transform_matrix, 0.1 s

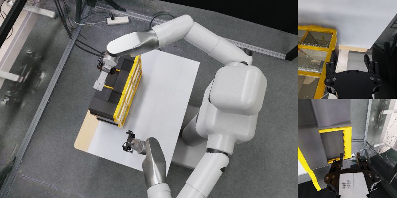R 597 -39 367, 33 0 -95, 95 2 33, 35. L 398 238 172, 50 -9 -86, -6 99 -14, 69. Camera 234 328 1438, 9 -27 -96, -95 -33 0
right matrix: -0.017 0.945 0.326 0.597 1.000 0.019 -0.003 -0.039 -0.009 0.326 -0.945 0.367; gripper: 0.035
left matrix: -0.865 -0.063 0.499 0.398 -0.123 0.988 -0.088 0.238 -0.487 -0.138 -0.862 0.172; gripper: 0.069

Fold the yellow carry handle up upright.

right matrix: -0.011 0.950 0.313 0.599 1.000 0.009 0.006 -0.030 0.003 0.313 -0.950 0.362; gripper: 0.036
left matrix: -0.864 -0.063 0.500 0.398 -0.123 0.989 -0.087 0.238 -0.489 -0.137 -0.862 0.172; gripper: 0.070
